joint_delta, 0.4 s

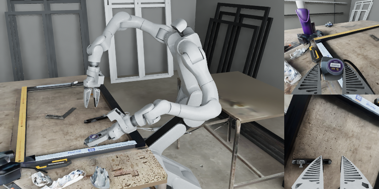R joints 45 -26 -126 -100 39 -28 47, 397 -29 145, 14 13 -98, 86 47 18, 57. L joints 93 27 -26 -125 -19 45 -32, 399 340 100, 82 -28 -50, -33 -94 0, 70. Base. Camera 398 1692 832, -17 -92 -34, -98 18 0

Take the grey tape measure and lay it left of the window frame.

R512486473477438568500501 L507525472587500421446460 B500500500
